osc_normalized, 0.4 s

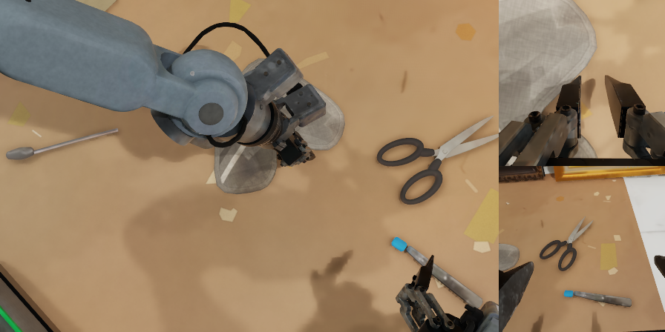R 427 -312 240, 78 26 -57, 29 -96 -3, 101. L 467 -49 25, 36 -29 -89, -25 -95 21, 21. Camera 194 -197 960, 20 20 -96, 70 -71 0

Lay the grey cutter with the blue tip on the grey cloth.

[0.000, 0.000, 0.000, 0.000, 0.000, 0.000, -0.93, 0.002, 0.001, 0.007, 0.000, 0.000, 0.000, 0.53]
